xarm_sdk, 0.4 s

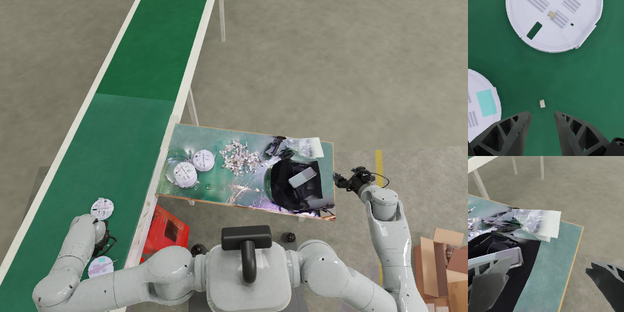R 389 -442 219, 80 15 -58, 16 -99 -3, 79. L 194 589 36, 3 15 -99, 98 -19 0, 22. Camera -105 27 1299, 49 -1 -87, -5 -100 -2
right.set_servo_cartesian([389.4, -441.5, 219.3, -177.5, -54.7, 7.2])
right.set_gripper_position(850)
left.set_servo_cartesian([194.0, 588.6, 35.6, -180.0, -8.8, 79.2])
left.set_gripper_position(241)

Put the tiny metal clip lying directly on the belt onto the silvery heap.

right.set_servo_cartesian([389.2, -441.5, 219.1, -177.5, -54.8, 7.3])
left.set_servo_cartesian([192.5, 591.7, 27.4, -180.0, -8.8, 79.7])
left.set_gripper_position(238)
